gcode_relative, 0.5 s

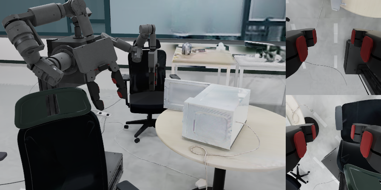R 415 -417 384, 28 2 -96, -66 -72 -21, 106. L 463 469 179, 2 -1 -100, -3 -100 1, 106. Base. Camera 801 -1546 847, -19 92 -34, 98 21 0

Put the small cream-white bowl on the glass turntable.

T2 G91 G1 X28.2 Y116.9 Z-57.8 A-1.3 B-5.5 C0.5 S106.0
M100 (base) -0.1 0.0 0.1
